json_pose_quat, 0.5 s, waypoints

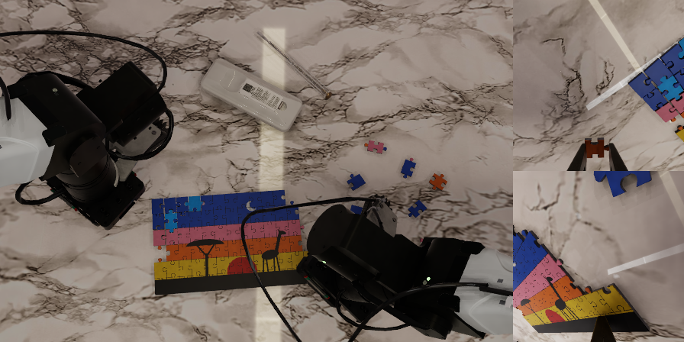R 154 -83 17, 20 44 -87, -54 -70 -48, 0. L 227 168 41, -4 -1 -100, -61 -79 3, 18. Camera -2 -4 859, 32 -1 -95, 2 -100 2
{"right": {"position": [0.154, -0.083, 0.017], "rotation": [0.249, -0.920, 0.301, -0.027], "gripper": 0.000}, "left": {"position": [0.227, 0.168, 0.041], "rotation": [0.011, 0.947, -0.322, -0.017], "gripper": 0.018}}

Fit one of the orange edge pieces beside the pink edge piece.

{"right": {"position": [0.156, -0.092, 0.011], "rotation": [0.228, -0.923, 0.308, -0.032]}, "left": {"position": [0.187, 0.112, 0.061], "rotation": [0.021, 0.995, -0.098, -0.003], "gripper": 0.016}}
